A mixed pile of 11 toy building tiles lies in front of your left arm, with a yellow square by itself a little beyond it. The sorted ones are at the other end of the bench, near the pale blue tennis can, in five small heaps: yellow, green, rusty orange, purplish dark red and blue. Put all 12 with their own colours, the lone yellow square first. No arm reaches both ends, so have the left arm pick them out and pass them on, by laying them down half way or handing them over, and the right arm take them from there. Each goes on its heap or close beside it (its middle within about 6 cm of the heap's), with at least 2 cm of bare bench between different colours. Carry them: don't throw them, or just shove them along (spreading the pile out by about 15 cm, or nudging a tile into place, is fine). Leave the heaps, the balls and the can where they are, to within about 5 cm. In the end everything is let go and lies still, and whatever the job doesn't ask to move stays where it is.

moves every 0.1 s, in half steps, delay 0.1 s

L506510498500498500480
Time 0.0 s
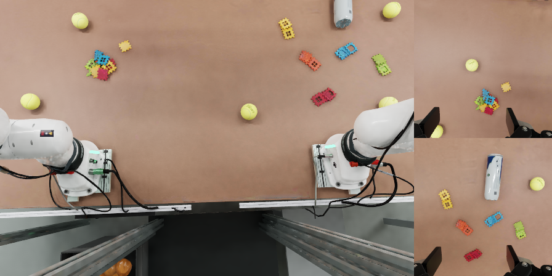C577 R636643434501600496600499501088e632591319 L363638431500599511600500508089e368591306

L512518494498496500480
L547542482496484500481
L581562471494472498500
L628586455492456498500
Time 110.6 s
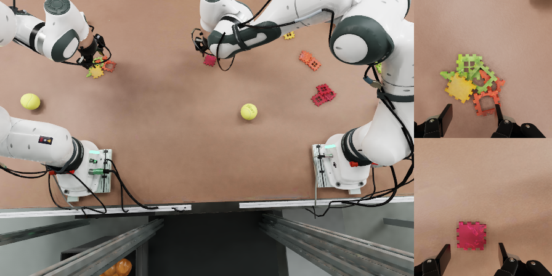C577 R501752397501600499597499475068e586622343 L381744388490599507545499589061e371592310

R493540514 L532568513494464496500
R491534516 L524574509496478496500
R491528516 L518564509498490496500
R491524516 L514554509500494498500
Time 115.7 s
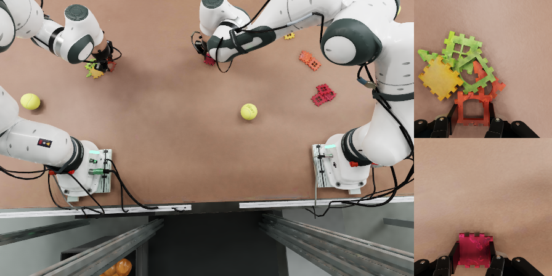C577 R499756400499600502597501474043e586624344 L386758392491600503526500597044e375599325

R585414465494500498490 L536396493498504498490
R632440445490500498490 L578416491498512496490
R665466432488500498490 L610440490496518496490
R683484425486498499490 L644468489494526496490
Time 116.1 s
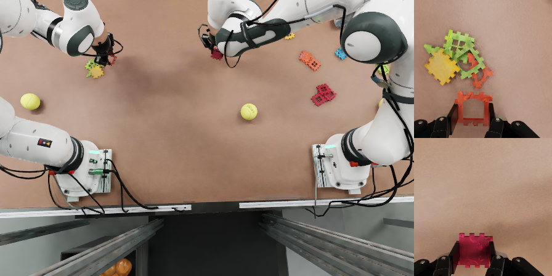C577 R513746398502600501596499472043e594614340 L394747393491599505529498596044e376595318

R687492423486498501490 L668484492492532496490
R687492423484498503490 L680492497492538496490
R683490425484498503490 L684500501490540496490
R679486426484500503490 L684506505488542496490
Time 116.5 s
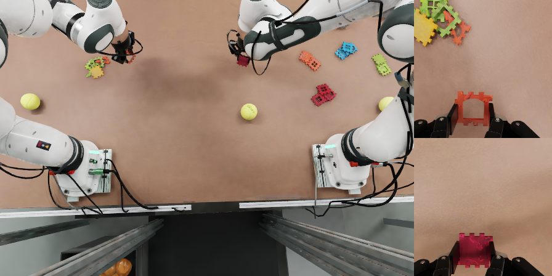C577 R542747389504600494596495472043e606602333 L418744393493600506546498589044e381596318

R675486430486500503490 L682510507488544496490
R671484432486500503490 L682510509488546496490
R669486434486500505490 L682510507488546496490
R668484438488500506490 L684508507488546496490
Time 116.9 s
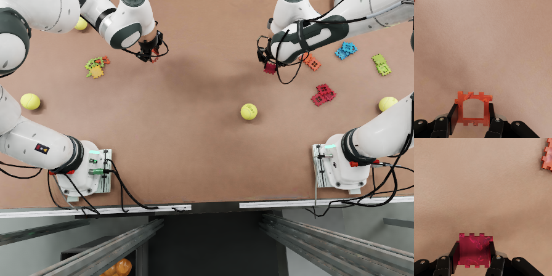C577 R570747380505599486595491471043e616595324 L444744394496600506564498577044e389601325

R668484440488498506490 L684506507488546496490
R668484444490498504490 L686504507488546498490
R666484444492498504490 L686506507490544498490
R662484444492500504490 L680512509490540498490
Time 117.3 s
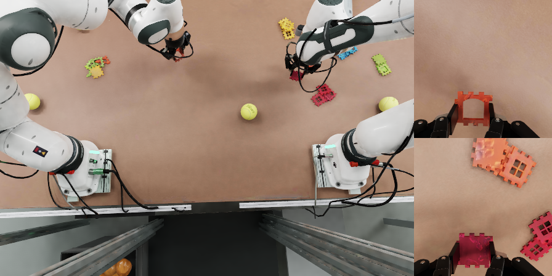C577 R597747372505598480595489471043e623591315 L471744395499600504579499562044e398609331

R656482446494498506490 L674520508492534500490
R628494457496498506490 L640540507492528500490
R603506466498496504490 L614554506494522500490
R561522482 L572564505494516502490
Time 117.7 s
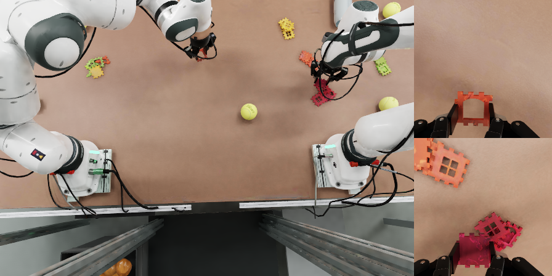C577 R619748364504597476594489469043e628589309 L492748396501600502586498551044e408619337

R530534497502494502490 L542564504494512502490
R508538506502494502490 L520552503496508502490
R500542510500494502490 L512538502498508502490
R500534512500494504490 L510518500498508502490
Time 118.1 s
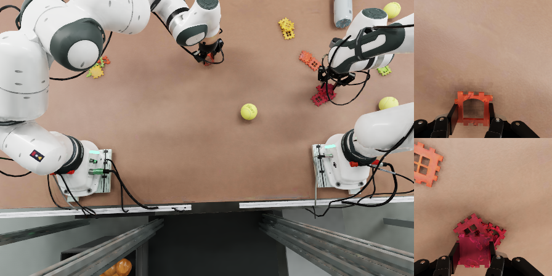C577 R623751361504597477595489469043e629589310 L496757397500600500587500550044e412627340

R499528514 L514506499500508500490
R499518516 L514498497500508500490
R499510518 L512496496500508500490
R499506518 L512496494500508500490
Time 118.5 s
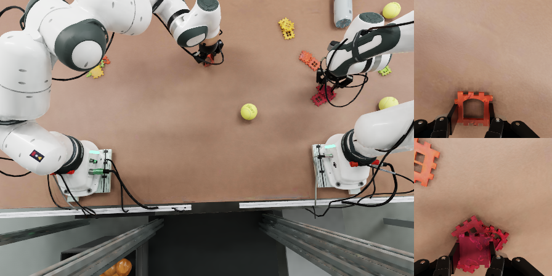C577 R623754361504597477595489470043e629590314 L496759397500600500587500550044e413629341

R499504520 L510496494500508500490
R499504518 L510496494
R499504514 L506498496
R498504510
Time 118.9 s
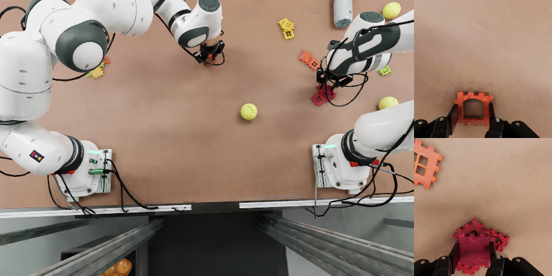C577 R624754362503597478595490472043e629590315 L498759397500600501588500547044e414629341

R498504504
R496502502
hold
hold
